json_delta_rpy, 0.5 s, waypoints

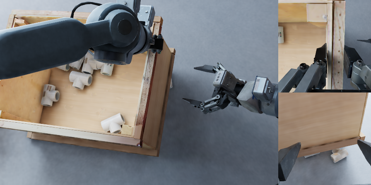R 405 -70 221, 31 78 -55, 93 -36 0, 88. L 470 25 321, 20 -29 -94, -15 -95 26, 20. Camera 131 63 1330, 22 0 -98, 0 -100 0

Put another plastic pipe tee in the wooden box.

{"right": {"position": {"x": 52.7, "y": -0.1, "z": -152.5}, "rotation": {"roll": -1.9, "pitch": -2.1, "yaw": 9.1}}, "left": {"position": {"x": 0.2, "y": 0.0, "z": -0.1}, "grip": 0.00}}
